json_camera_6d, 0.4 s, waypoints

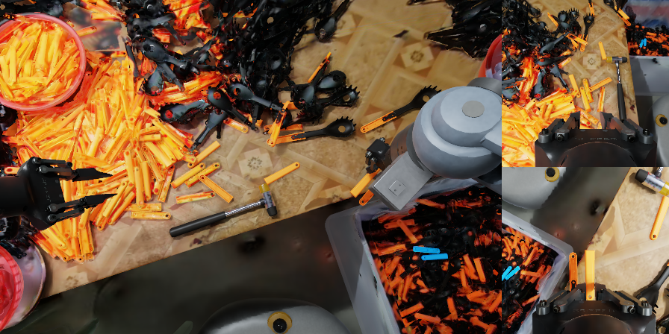R 223 13 686, 0 16 99, -72 -69 12, 12. L -216 28 568, 54 -5 84, 33 93 -16, 29. Camera 736, 0 -17 -99
{"right": {"position": [0.223, 0.013, 0.686], "rotation": [-0.696, 0.709, -0.114, -0.718, -0.687, 0.116], "gripper": 0.012}, "left": {"position": [-0.216, 0.028, 0.568], "rotation": [0.773, -0.362, -0.521, 0.331, 0.931, -0.156], "gripper": 0.029}}

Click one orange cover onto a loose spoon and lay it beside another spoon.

{"right": {"position": [0.232, 0.015, 0.693], "rotation": [-0.686, 0.718, -0.120, -0.728, -0.677, 0.113], "gripper": 0.000}, "left": {"position": [-0.216, 0.028, 0.568], "rotation": [0.773, -0.363, -0.521, 0.333, 0.930, -0.155], "gripper": 0.030}}
